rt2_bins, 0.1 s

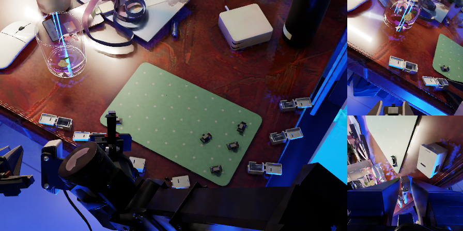R 364 92 15, 81 21 -55, -57 6 -82, 15. L 319 224 62, 86 -29 -43, -11 -91 40, 17. Camera 0 1 704, 52 -2 -85, 1 -100 3

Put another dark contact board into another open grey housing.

0 126 127 128 128 128 128 210 128 128 128 128 128 128 221
